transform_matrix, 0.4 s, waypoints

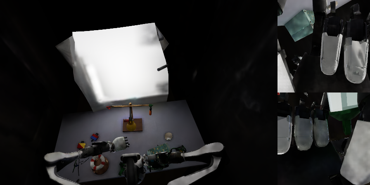R 116 14 161, -83 40 -39, -43 -90 0, 46, tips 43 102 67, 45 31 75, 27 72 3, 40 72 -13, 54 69 -27. L 370 95 51, 3 -13 -99, 35 -93 13, 33, tips 30 -93 67, 28 -33 70, 28 -67 7, 43 -64 -4, 59 -60 -15. Camera -71 -33 1175, 65 -4 -76, -9 -100 -3
right matrix: 0.355 -0.429 -0.831 0.116 -0.164 -0.903 0.396 0.014 -0.921 -0.005 -0.391 0.161; gripper: 0.046; thumb: 0.043 0.102 0.067; index: 0.045 0.031 0.075; middle: 0.027 0.072 0.003; ring: 0.040 0.072 -0.013; little: 0.054 0.069 -0.027
left matrix: 0.935 0.354 0.032 0.370 0.355 -0.925 -0.132 0.095 -0.017 0.135 -0.991 0.051; gripper: 0.033; thumb: 0.030 -0.093 0.067; index: 0.028 -0.033 0.070; middle: 0.028 -0.067 0.007; ring: 0.043 -0.064 -0.004; little: 0.059 -0.060 -0.015

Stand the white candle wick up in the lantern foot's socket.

right gripper: 0.026
left matrix: 0.694 0.695 -0.187 0.419 0.669 -0.719 -0.187 0.090 -0.265 0.004 -0.964 0.038; gripper: 0.031; thumb: 0.030 -0.092 0.067; index: 0.028 -0.034 0.070
